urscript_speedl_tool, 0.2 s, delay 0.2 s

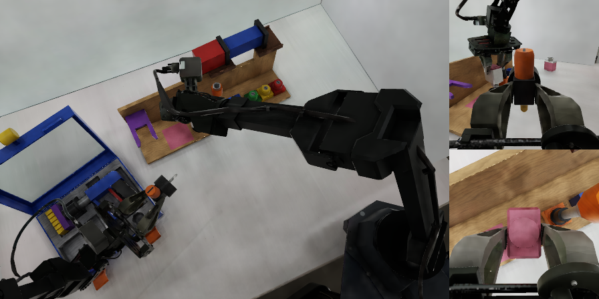R -80 672 363, -3 89 45, 100 1 3, 38. L -157 621 125, 67 -4 74, 74 0 -68, 26. Camera 763, -1 94 35, 100 1 0

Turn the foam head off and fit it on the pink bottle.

speedl(in_tool([-0.009, -0.001, 0.027, 0.00, 0.00, 0.00]), a=5) # right
rq_move(255) # right
speedl(in_tool([0.000, 0.000, 0.000, 0.00, 0.00, 0.00]), a=5) # left
rq_move(255) # left
